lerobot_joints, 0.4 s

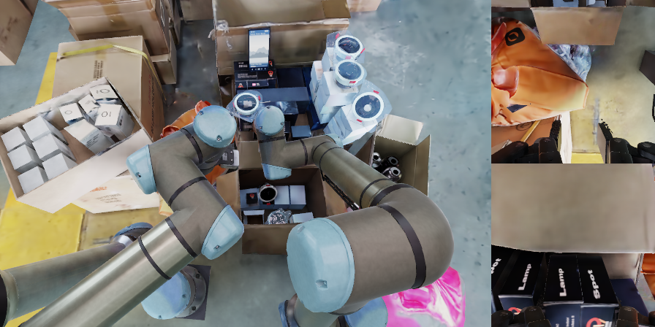R joints 106 -72 116 -161 -95 9, 566 32 408, 45 5 -89, -11 99 0, 54. L joints 43 -119 119 -79 -77 -144, 303 216 566, 3 29 -96, -99 -12 -7, 38. Camera 49 55 1268, 40 3 -92, 8 -100 1
{"right_j1.pos": 106.2, "right_j2.pos": -71.9, "right_j3.pos": 115.7, "right_j4.pos": -161.2, "right_j5.pos": -95.2, "right_j6.pos": 9.4, "right_grip.pos": 62, "left_j1.pos": 43.5, "left_j2.pos": -118.8, "left_j3.pos": 118.6, "left_j4.pos": -79.1, "left_j5.pos": -76.7, "left_j6.pos": -144.5, "left_grip.pos": 43}

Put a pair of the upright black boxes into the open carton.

{"right_j1.pos": 107.0, "right_j2.pos": -78.8, "right_j3.pos": 119.0, "right_j4.pos": -162.0, "right_j5.pos": -96.3, "right_j6.pos": 10.0, "right_grip.pos": 61, "left_j1.pos": 43.5, "left_j2.pos": -118.8, "left_j3.pos": 118.6, "left_j4.pos": -79.1, "left_j5.pos": -76.7, "left_j6.pos": -144.5, "left_grip.pos": 43}
